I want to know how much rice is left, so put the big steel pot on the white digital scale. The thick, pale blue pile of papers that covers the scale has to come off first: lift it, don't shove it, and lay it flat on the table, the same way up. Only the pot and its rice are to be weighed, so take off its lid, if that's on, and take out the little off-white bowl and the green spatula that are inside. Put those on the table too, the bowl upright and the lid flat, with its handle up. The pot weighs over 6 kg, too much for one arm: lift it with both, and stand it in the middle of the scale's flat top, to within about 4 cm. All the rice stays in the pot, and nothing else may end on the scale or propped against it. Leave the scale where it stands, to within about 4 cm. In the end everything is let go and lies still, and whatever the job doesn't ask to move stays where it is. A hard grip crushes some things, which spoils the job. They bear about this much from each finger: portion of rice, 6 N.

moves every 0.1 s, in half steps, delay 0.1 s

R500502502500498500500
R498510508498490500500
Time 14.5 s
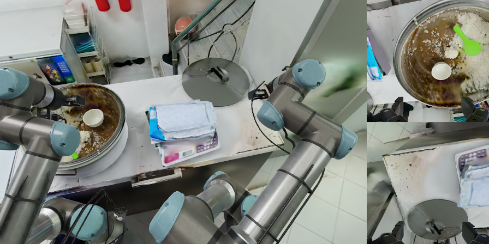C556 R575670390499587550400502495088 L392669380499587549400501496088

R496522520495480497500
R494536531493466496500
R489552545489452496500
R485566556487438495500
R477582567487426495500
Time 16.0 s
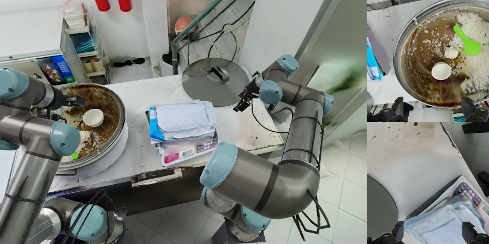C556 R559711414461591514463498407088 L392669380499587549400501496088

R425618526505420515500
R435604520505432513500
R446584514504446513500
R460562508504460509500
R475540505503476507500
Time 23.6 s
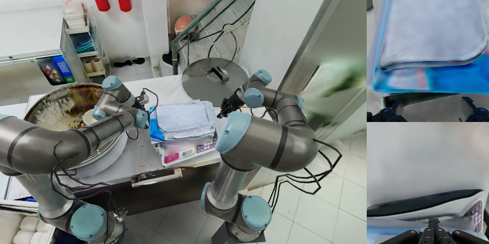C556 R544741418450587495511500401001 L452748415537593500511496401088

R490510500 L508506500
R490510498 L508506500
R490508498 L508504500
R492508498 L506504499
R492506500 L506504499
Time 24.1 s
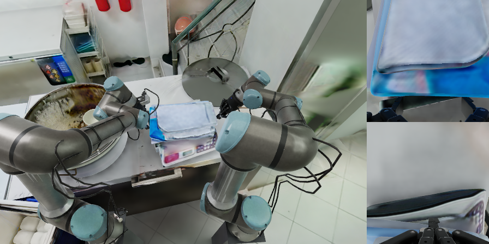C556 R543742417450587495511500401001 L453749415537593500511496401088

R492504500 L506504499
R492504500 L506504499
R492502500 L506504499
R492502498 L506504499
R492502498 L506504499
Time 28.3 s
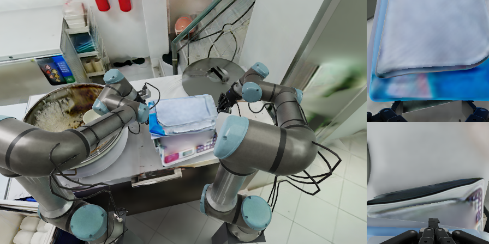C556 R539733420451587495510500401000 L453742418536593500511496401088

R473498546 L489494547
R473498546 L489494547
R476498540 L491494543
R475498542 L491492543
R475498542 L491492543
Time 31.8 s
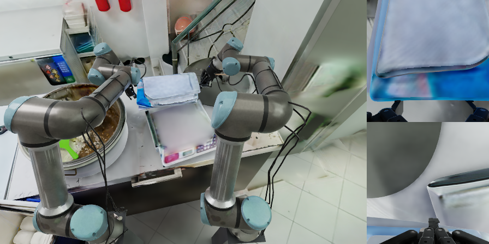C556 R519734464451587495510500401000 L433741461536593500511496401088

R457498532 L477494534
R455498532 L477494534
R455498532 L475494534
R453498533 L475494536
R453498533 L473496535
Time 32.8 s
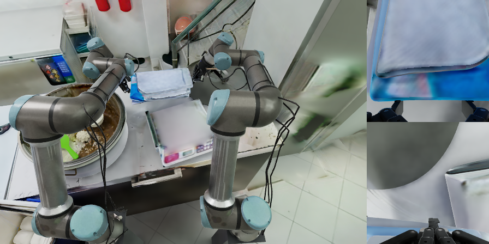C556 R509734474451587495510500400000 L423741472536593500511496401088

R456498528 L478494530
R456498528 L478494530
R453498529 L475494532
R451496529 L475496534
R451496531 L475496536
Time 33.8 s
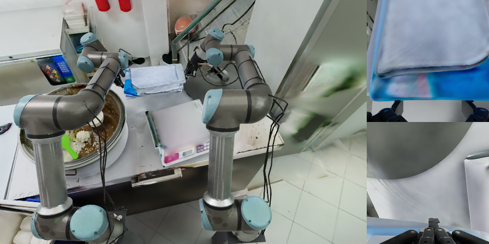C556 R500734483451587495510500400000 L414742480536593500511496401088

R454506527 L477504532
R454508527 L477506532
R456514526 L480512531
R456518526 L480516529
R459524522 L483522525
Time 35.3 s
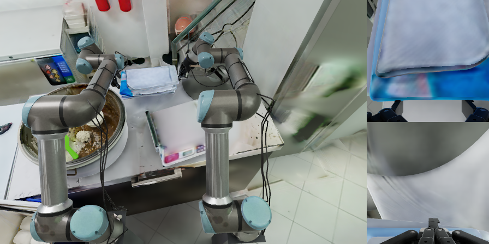C556 R490746492451587495509499400000 L404754489537593500511495401088

R484544501 L507544504
R484542499 L507542504
R484540499 L507540504
R484538499 L509538504
R484538499 L510534502
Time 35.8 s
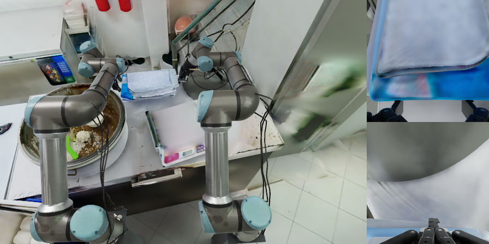C556 R490754492451587494509498400000 L404761490537593499511494401088

R486534499 L510532502
R484532499 L510528502
R484528497 L510526502
R484526497 L508524502
R484522497 L510522502
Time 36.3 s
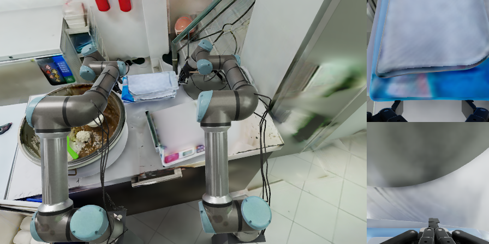C556 R490758492451587494509498400000 L404766490537593499511494401088

R484516497 L510516502
R484516497 L510514502498502498500
R484514497 L510512502
R484514497 L510510502
R484512499 L510508502
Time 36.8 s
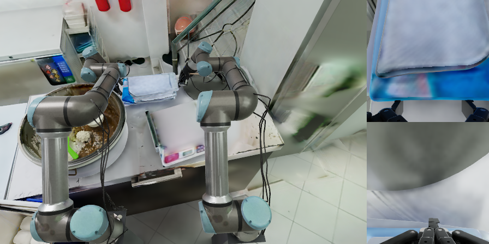C556 R490761492451587494509498400000 L404769490537593498511494401088

R486512499 L510508502
R486510499498500502500 L510508502
R486508497 L510504502
R486506497 L509504504
R486504497 L509504504
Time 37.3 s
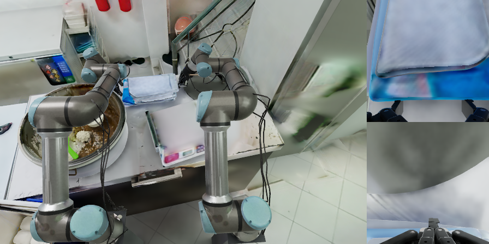C556 R490763492451587493509497400000 L404771490537593498510493401088

R486504499 L509504504
R486506499 L509504504
R486506499 L509504504
R486506499 L509504504
R486504499 L510502502
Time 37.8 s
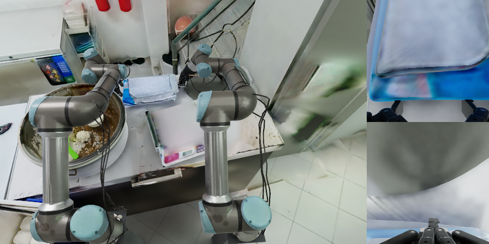C556 R490764492451587493509497400000 L404772490537593497510493401088

R486504499 L510502502
R486506497 L510502502
R484506497 L510504502
R484506497 L510506502
R484506497 L510504502
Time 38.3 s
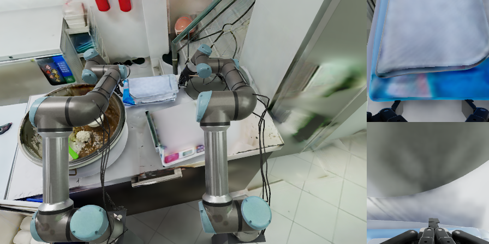C556 R490765493451587493509497400000 L404773490537593498510493401088

R484504497 L510502502
R484502497 L510500500
R486500497 L510498500
R486500497 L510498500
R486500497 L510498500
R486500497 L510496502
R486498497 L510496502
R486498497 L510496502
R486500497 L508498502
R488502498 L506498501
R490502498 L504500501
R492504498 L504502501
R496504499 L500502500
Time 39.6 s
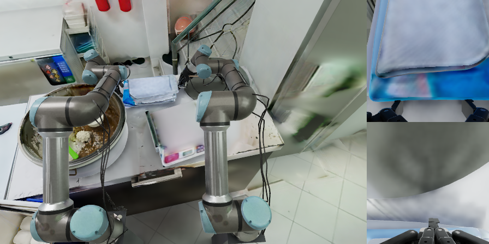C556 R490766493451587493509497400000 L404774490537593498510493401088

R498504500 L498502502
R508500500 L488498500
R518498502 L478496498
R526488503 L474480497
R532480504 L470466496
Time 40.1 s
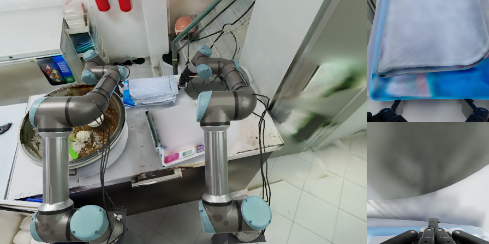C556 R490767493451587493509497400000 L403774490537593498510494401088

R532464504 L475436493
R528450504 L483408493
R519432475491512502540 L488380489500500498460
R509420445481524504540 L493358486500500498460
R502412417472536507540 L495342485500500498460
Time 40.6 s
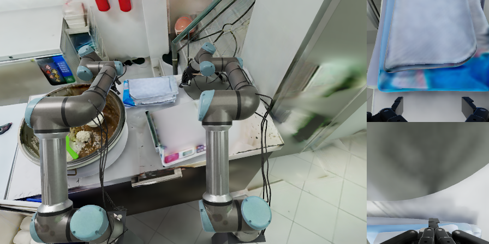C556 R495760491450586492507495400000 L400763489538593497510493401088

R498408398466544507540 L495334483
R496406389462548507540 L496330481502498500466
R492406384460550508540 L494328478502498500482
R493406382460550508528 L488330469506514501492
R493406380458552508528 L480332459511530504492
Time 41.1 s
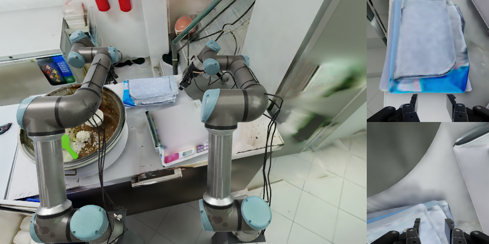C556 R494748478445583489487479403044 L400741486538592497510493401044

R493406380458552508520 L467344440515544505500
R493406380458552508507 L456354424519554506500
R491406380460552508500 L445368406521558506500
R491404380460552508500 L436382393521560506500
R491404380460552508500 L429394384521562506500
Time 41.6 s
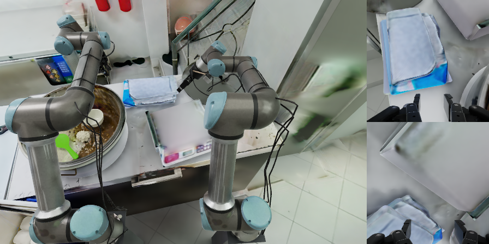C556 R493732458438577487461456419069 L394716476535594497484502401039

R493404380460552508500 L426400379521562506500
R493406380458552508500 L425404377521562506500
R493406380458552508500 L425406377521562506500
R494412389458552508500 L429414384521562506500
R494418397458552508500 L432420391521562506500
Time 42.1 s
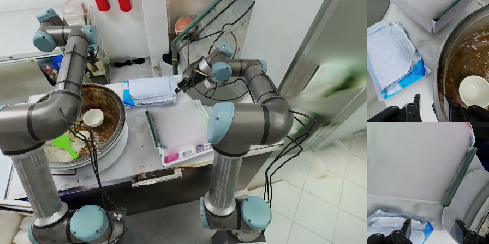C556 R492718440432572489444439444069 L383701458530595496453512412039

R494442425468538506500 L451442419515548505500
R496462450479526504500 L466460444511532504500
R497478473489514504500 L480478467505518503500
R499490485494508501500 L489488484504508501500
R499494494 L494494491
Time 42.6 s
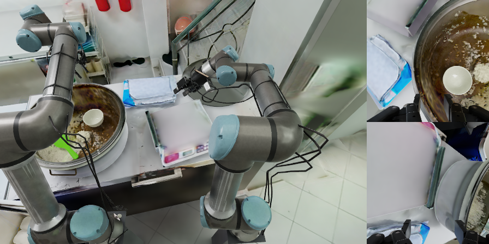C556 R491710431428569491439431461069 L377695449528596497437516424039

R501498496 L497496495
L496498497
hold
hold
hold
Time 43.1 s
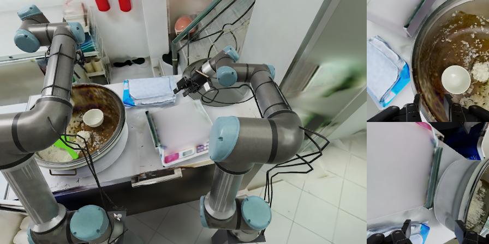C556 R491710430428569491438431463069 L377694448528596498436516425039

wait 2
L498510500500502500500
L490536500504512501500
L476576495508524502500
L462620486513538505500
L448660473519552506500
L440692455523562507500
L435714436525570507500
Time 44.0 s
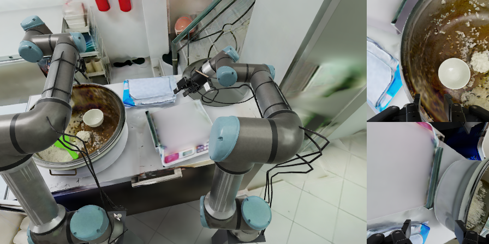C556 R491710430428569491438431463069 L373707447526596499426519435039

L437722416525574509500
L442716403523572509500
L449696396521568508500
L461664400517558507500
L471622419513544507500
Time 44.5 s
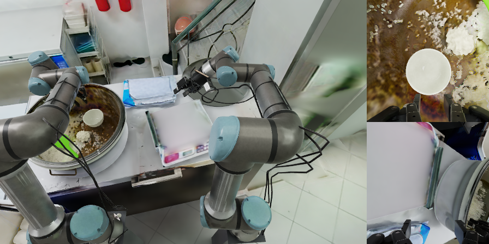C556 R491710430428569491438431463069 L364739435523597502408522469039

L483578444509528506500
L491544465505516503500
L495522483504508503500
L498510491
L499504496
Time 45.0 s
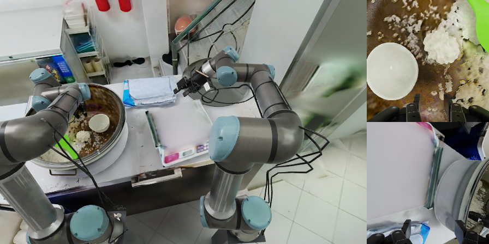C556 R491710430428569491438431463069 L361751427521598503404521484039

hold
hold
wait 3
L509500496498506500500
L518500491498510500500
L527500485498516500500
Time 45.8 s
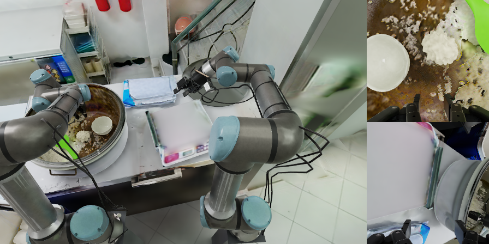C556 R491710430428569491438431463069 L361751426520598503403521485039

L534502482500518500500
L536502481500520500500
L539502479500520500500
L539502479500520500500
L539502479500520500500
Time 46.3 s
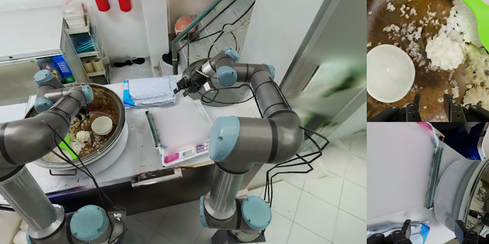C556 R491710430428569491438431463069 L366751424521598501402521494039

L539502479500522500500
L539502479500522500500
L539506479500522500500
L538510481500522500500
L534518484500520498500
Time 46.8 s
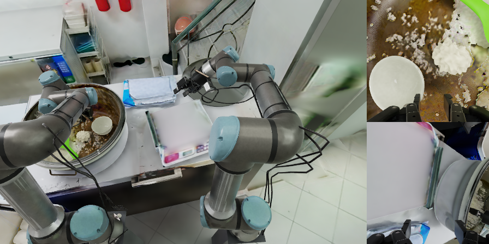C556 R491710430428569491438431463069 L372752420520598499402521506039

L529526487500520498500
L522530490500520500500
L518534493500520500500
L513534496498516500500
L509532498498512500500
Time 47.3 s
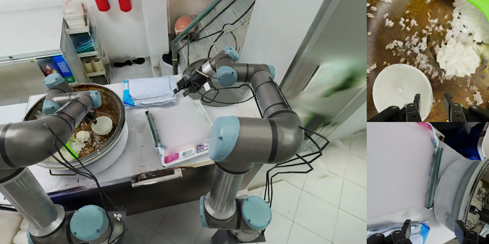C556 R491710430428569491438431463069 L375755419521598497403521515039

L506524499498506500461
L504516499500504500461
L502510498500502500461
L502506498
L502506500500500500475
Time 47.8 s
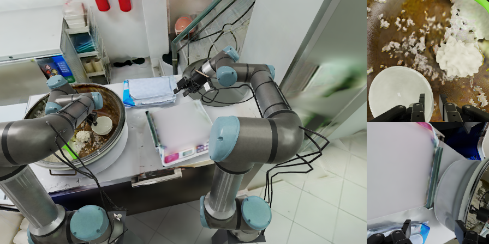C556 R491710430428569491438431463069 L376758419520598496404521519017

L502504500500500500491
L502504500500500500495
L502504498498500500495
L502488498498500500495
L502474498
L502442498
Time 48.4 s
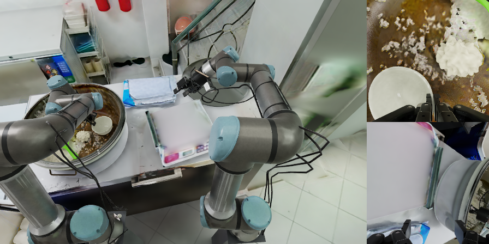C556 R491710430428569491438431463069 L376758418520598496404521519006

L500414502
L500382502
L500360502
L500344502
L500336500
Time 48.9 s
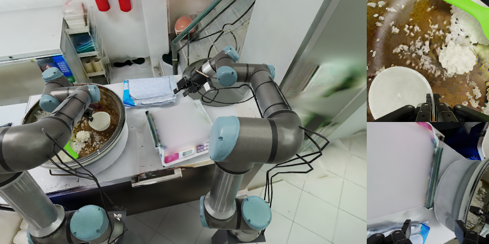C556 R491710430428569491438431463069 L376745419520598495404521519006

L491332504500486500495
L484332509502474500495
L462340519500460500495
L444346527502452500495
L421362539500448500495
